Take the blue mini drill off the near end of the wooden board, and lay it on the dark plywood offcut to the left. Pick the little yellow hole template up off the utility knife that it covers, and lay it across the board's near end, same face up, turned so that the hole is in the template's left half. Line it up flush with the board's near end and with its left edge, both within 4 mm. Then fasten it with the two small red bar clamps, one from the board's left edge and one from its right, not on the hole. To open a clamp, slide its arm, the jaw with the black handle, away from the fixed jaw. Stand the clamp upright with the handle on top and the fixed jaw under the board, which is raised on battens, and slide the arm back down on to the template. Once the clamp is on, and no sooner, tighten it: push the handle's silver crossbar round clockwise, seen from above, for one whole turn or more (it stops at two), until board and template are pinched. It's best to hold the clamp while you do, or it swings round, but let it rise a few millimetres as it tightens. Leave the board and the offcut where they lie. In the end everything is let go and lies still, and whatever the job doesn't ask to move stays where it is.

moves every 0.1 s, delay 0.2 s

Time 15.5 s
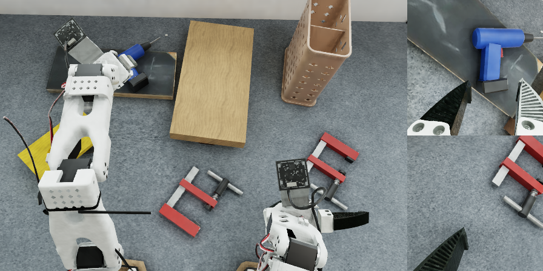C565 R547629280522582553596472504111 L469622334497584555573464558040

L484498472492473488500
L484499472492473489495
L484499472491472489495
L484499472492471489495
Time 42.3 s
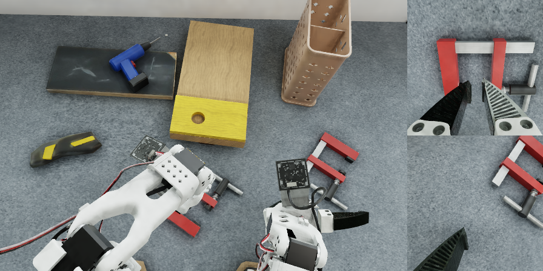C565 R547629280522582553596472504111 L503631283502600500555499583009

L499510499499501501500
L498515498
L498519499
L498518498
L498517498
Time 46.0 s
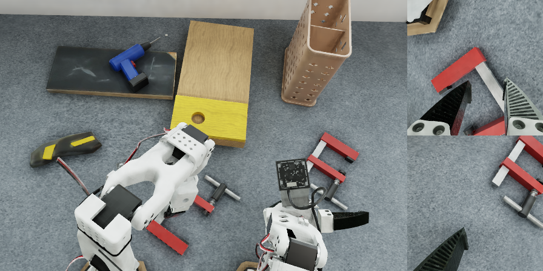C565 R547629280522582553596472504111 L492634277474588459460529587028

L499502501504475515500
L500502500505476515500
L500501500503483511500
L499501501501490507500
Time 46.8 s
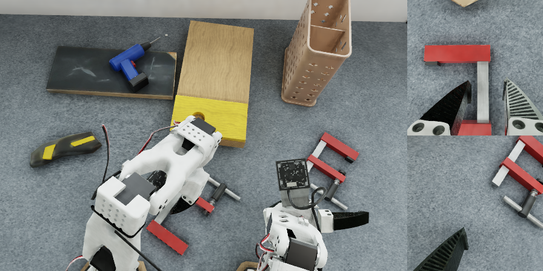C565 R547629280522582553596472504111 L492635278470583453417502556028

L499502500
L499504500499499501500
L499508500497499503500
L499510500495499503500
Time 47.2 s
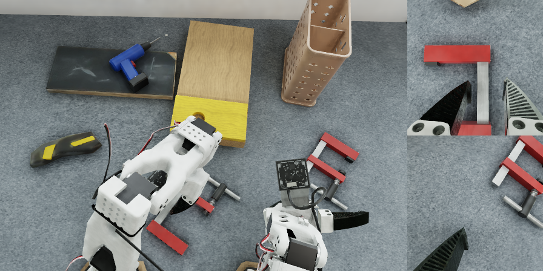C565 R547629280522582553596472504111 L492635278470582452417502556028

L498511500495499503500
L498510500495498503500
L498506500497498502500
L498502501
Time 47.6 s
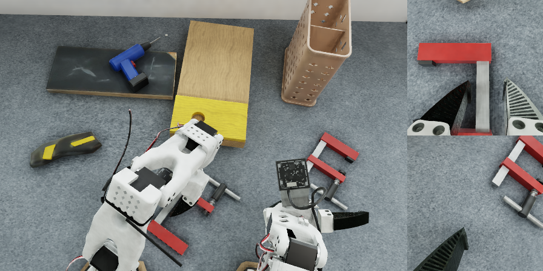C565 R547629280522582553596472504111 L492638278467579448417502555028

L498500501500498500473
L499500501500499500472
L499500500500499500484
L500500500500499500489
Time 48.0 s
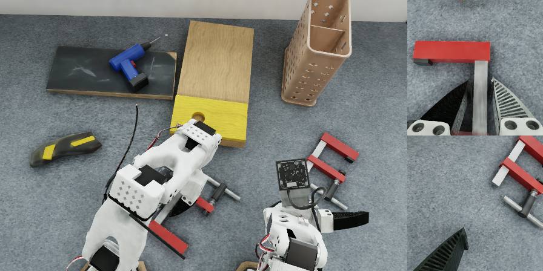C565 R547629280522582553596472504111 L491640278466576445416502554014

L500500500500499500489
L500500500500499500489
L500497501503499498490
L500493501505500497490
L502487502509501494490
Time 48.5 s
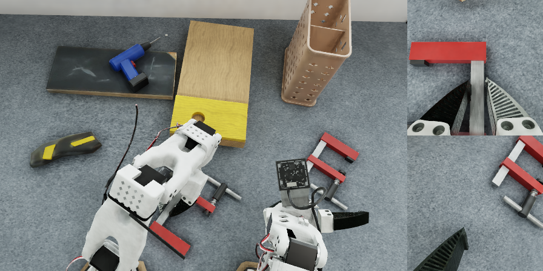C565 R547629280522582553596472504111 L491640278467577445416502554012

L503482503512501492490
L504480502513502491490
L504481502513502491490
L503489501508502495490
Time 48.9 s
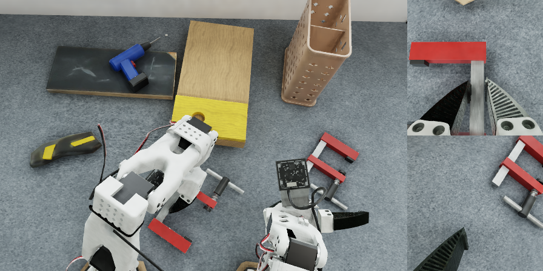C565 R547629280522582553596472504111 L492634279473585455415502553012

L502496501503501498490
hold
hold
R499497502501500501495 L498498504504498497490
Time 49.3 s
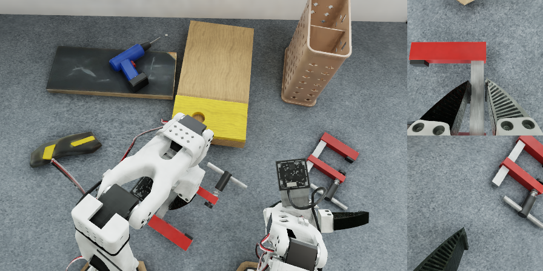C565 R547629280522582553596472504111 L492630279478590462416502553012

R497494503501499501495 L496497508506494496490
R495493502499499503487 L492494515512489493490
R493496500495499504490 L488493521517486490490
R491498498490499506481 L486491524520485490490
R489499497487499508486 L485491523521485492490
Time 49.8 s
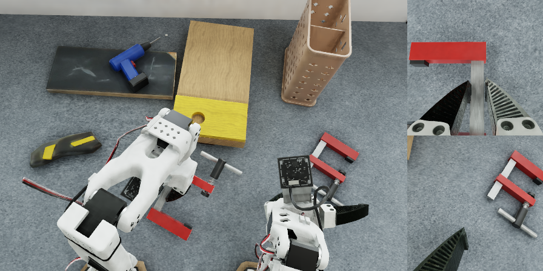C565 R546624283522575562596471501101 L490629283488595471410502544012

R485493501487498510476 L485491524522486492490
R480487504487496511483 L484492524523487494490
R475482508487495513475 L483493523524488495490
R471477511486494515484 L482495522524488496490
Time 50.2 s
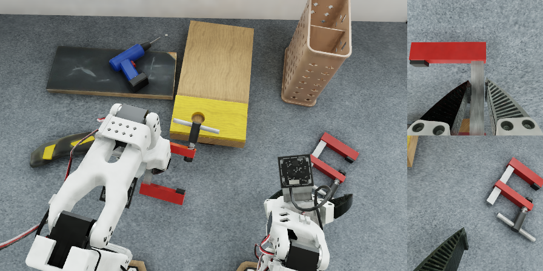C565 R546623283522574563596471501077 L484626293503600500403503524012

R465473515486492516476 L481497522525489497490
R460467519487491518484 L481497521525490498490
R457462523488490518475 L481498520525491500490
R455462525487490518483 L483498520525492501490
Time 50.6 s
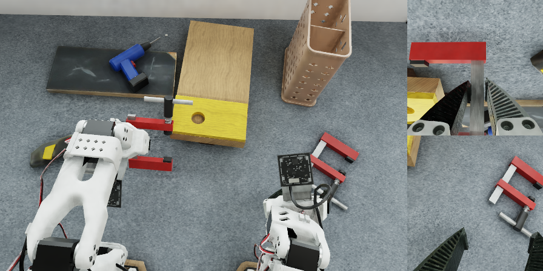C565 R545622284520576562596473502049 L477625303505594534400503507012

R453462528486490518476 L489503518522496501490
R451461530486490518484 L495508517519499501490
R449461533486491519476 L504513516517503501490
R447461535485491519483 L511515515515505501490
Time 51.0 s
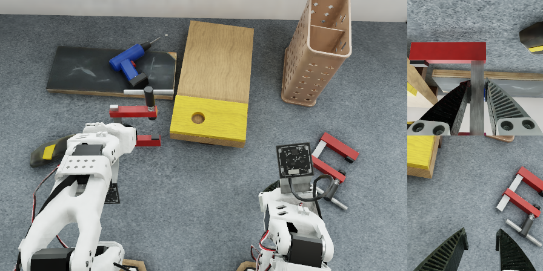C565 R542618285514576564597478505021 L471626311501577564400503498012

R451466533485492517492 L508509507508504501490
R454471530485492515500 L505502502502503501490
R458476528485493514500 L502499501
R462481526485494512500 L501499501
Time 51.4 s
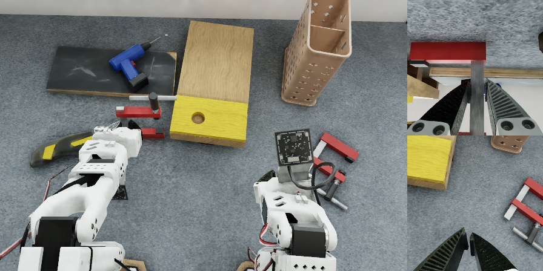C565 R539613287509576565598482507000 L472631315502567574400502500012

R465485523485495511500 L501498501
R469490520484495509500 L502498501
R473495518484496507500 L501499501
R477499515485497506500
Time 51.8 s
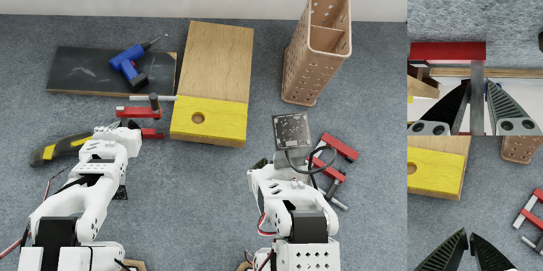C565 R534608290502576565599488510000 L472631315502567574400502501012

R481503513485497504500
R486507509485498503500
R490511506486499501500
R495514503486499499500
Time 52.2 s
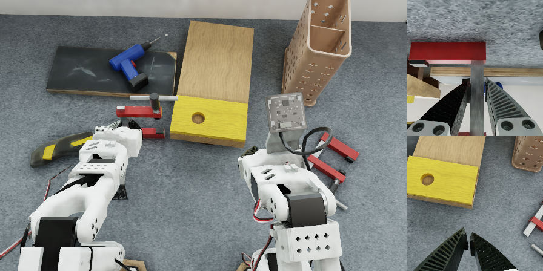C565 R530604293496576564599493513000 L473631315502566575400501501012

R499517501486500498500
R501518500486501498500
R501518500487501498500
R501518499487500498500
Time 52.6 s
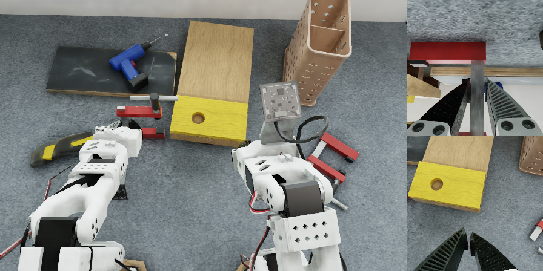C565 R528603295494577564599496515000 L473631315502566575400501501012

R501518499487500498500
R501516499489500498500
R501512500491500498500
R500509500494500499500
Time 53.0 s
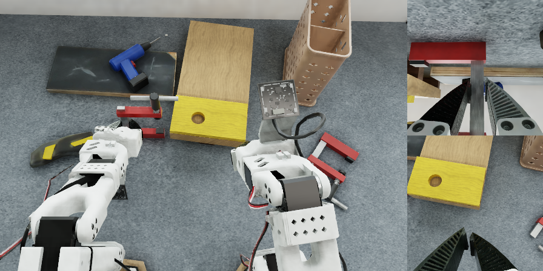C565 R528604295495580560599496515000 L473631315502566575400501501012

R500505500496500500500
R500502500
R500502500
hold
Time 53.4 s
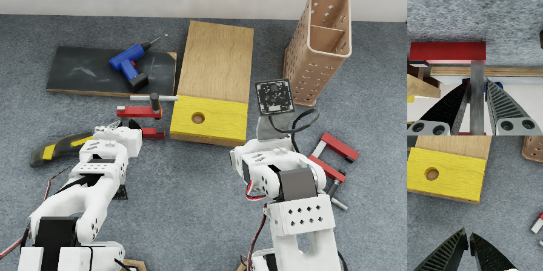C565 R528607295496583555599496515000 L473631315502566575400501501012

hold
hold
hold
R497494502500499500500 L502499502501501500490
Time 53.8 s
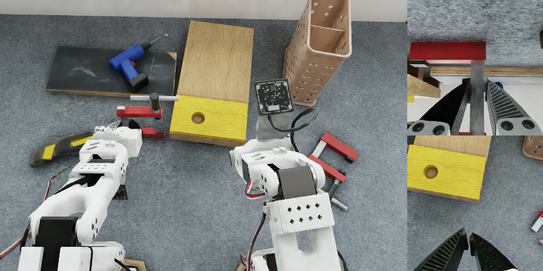C565 R528607294496584554599496515000 L473631315502566575400501501012

R495489504500497500500 L503497503
R485489512500493500500 L505498503502502500490
R475491519500489500500 L507499504501503500490
R478494516499491500500 L506500503501503500490
R479498517499492500500 L507500502500503500490
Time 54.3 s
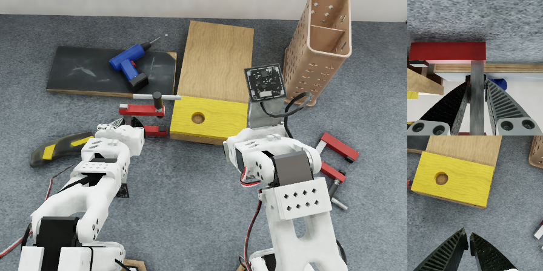C565 R524604298492584553598496521000 L474630316504564576400501504012

R474499521499490500500 L509500502500504500490
R472501521499490499500 L509500502500504500490
R483500513500494500500 L506500501
R486500510500496500500 L509500501500504500490
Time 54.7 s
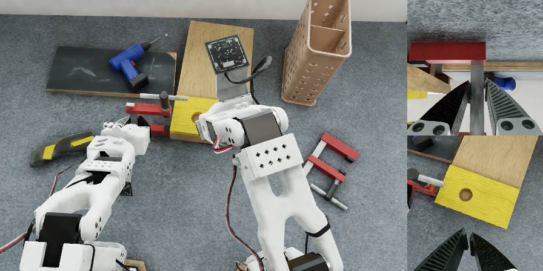C565 R514603305486586550594496534000 L476630317506564577400501507012

R485499511500496500500 L511500501500505500490
R485501511499495499500 L512500501499505500490
R488501509499496499500 L505500501
R490501507500497499500 L503501500499501500490
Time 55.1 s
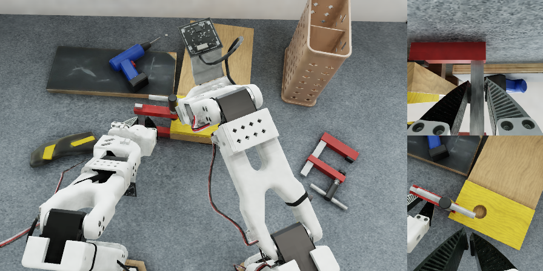C565 R509603310483585549592496539000 L480630317510565576401501512012

R492500505500497500500 L503501500
R496500502
R496499503 L503501500500501500490
R495499504 L503501501
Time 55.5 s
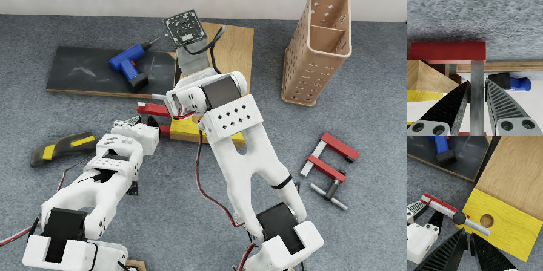C565 R504603313481586548590496542000 L481630317511564576401501514012

R494501504499498499500 L504501501500501500490
R494500504 L504500501500502500490
R495500503 L503500501
R498500501
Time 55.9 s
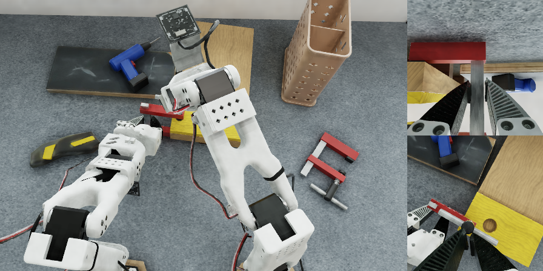C565 R502603315481586547590496544000 L482630317513564575401501516012

hold
hold
hold
R500500500501499500500
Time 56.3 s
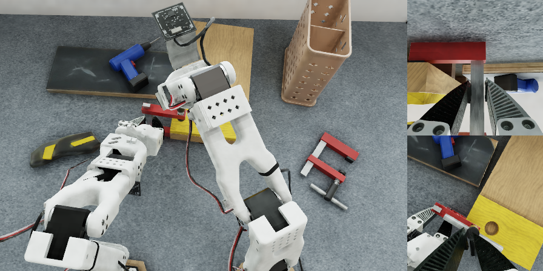C565 R502603315481586547590496544000 L483630317513564575401501517012

R499502500
R499507500
R499509501
R500511500
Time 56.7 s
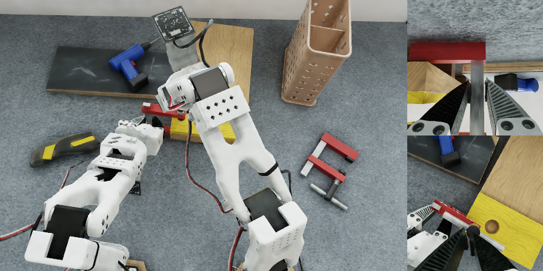C565 R502605315481587545589496545000 L483630317513564575401501517012

R500511500
R500513500
R501515500500499500500
R502519498
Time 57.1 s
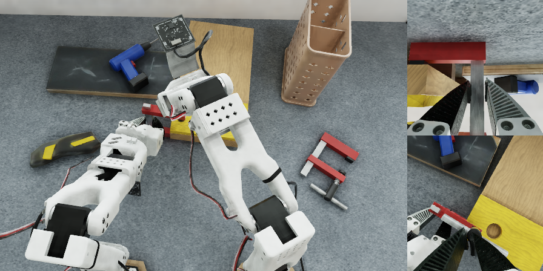C565 R501608316479585548589496545000 L483631317513565575401501517012

R502520498
R501514498
R502511497497500498500
R502509497497500498500
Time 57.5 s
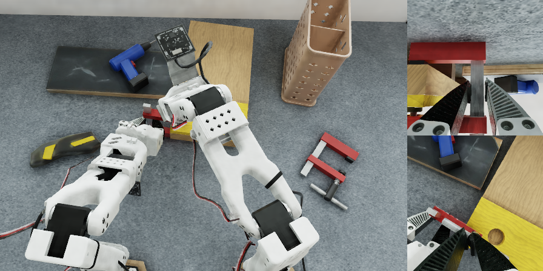C565 R501611317478583551589496545000 L483631317513565575401501517012

R502509496496500498500
R502509496496500498500
R502509497496500498500
R503500497496500498500
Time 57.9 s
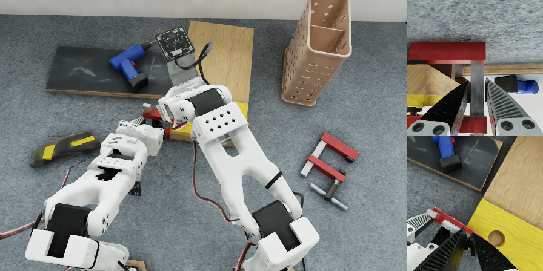C565 R501611317477583552589496545000 L483631317513565575401501517012

R503493497496501498500
R503489498497501498500
R501486502
R498488497503499501500
R497490493505497503500
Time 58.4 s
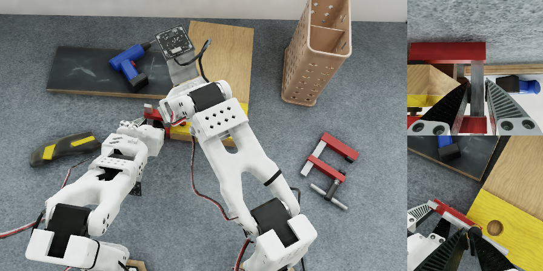C565 R502611315481587546589496546000 L483631317514565575402501517012

R496490494505497503500
R497490496505498503500
R497489496506498503500
R496489496506497503500
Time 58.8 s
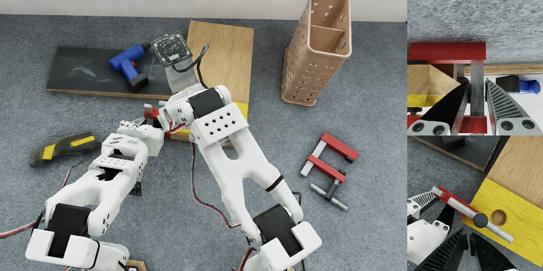C565 R502611311481589542588496548000 L483631317514565575402501517012

R496490496505498503500
R497489497505498503500
R497489497506498503500
R497489498506498504500
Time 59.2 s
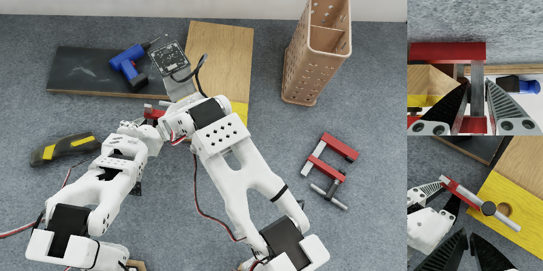C565 R501612308480589541586496551000 L483631317514565575402501517012

R497490501505499503500
R497489504505500503500
R497489504505500503500
R498490504505500503500
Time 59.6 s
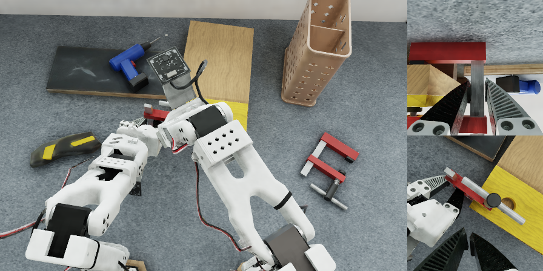C565 R501612306479589541585496552000 L483631317514565575402501517012

R497490504505500503500
R498492503504500503500
R499494502503500502500
R499496501
hold
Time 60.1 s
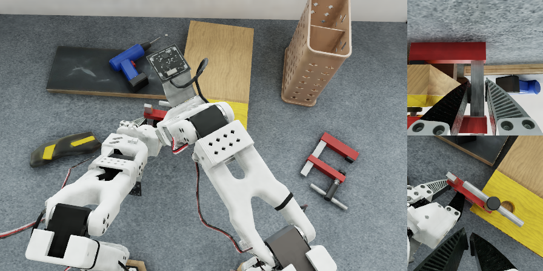C565 R501610306478587543585496552000 L483631317514565575402501517012

hold
hold
hold
R500503503
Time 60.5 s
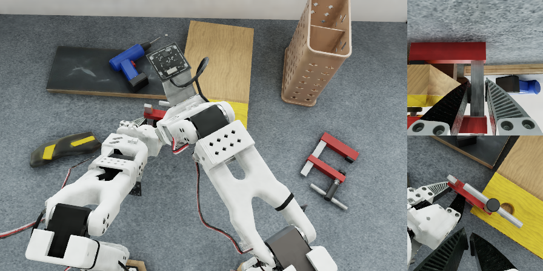C565 R501610307477587544585496552000 L483631317514565575402501517012

R499506505
R498510506 L500499500499500501490
R498514507 L500499500
R497513506
R496512506 L500500500
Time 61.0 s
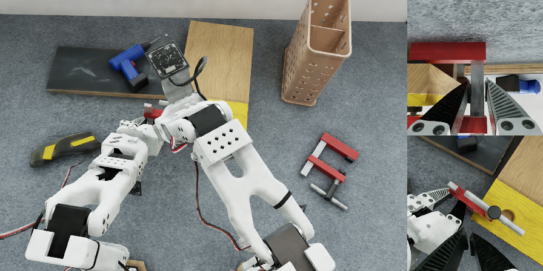C565 R500610308476585547585496552000 L483631317514565575402501517012

R494508507
R492506508
R493505508
R495505508
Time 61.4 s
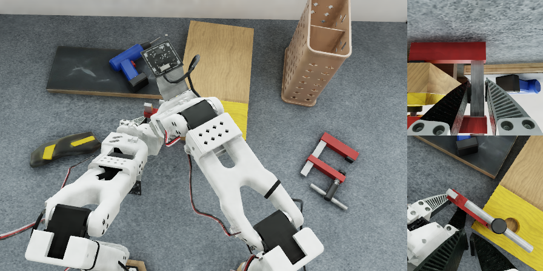C565 R497613312476585546585496552000 L483630317514565574402501518012

R498504509
R499504510498502499500 L500499500
R504505513498504499500
R507505515498505498500
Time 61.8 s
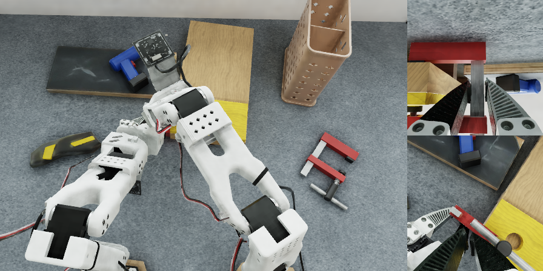C565 R495613315475585547585496553000 L483630317514565574402501518012

R512505514497506498500
R515505513498507499500
R519505510498508499500
R521506508497508499500
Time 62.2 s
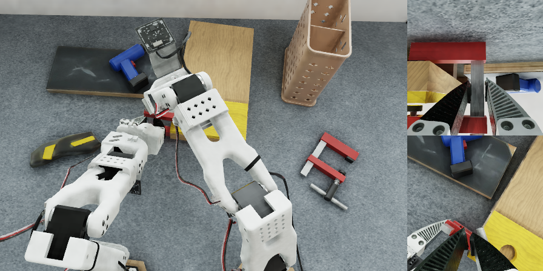C565 R496613321477585548587496549000 L483630317514565574402501518012

R522506504497508499500 L500499500
R522506501498507499500
R521505496498506499500
R520503493499506499500
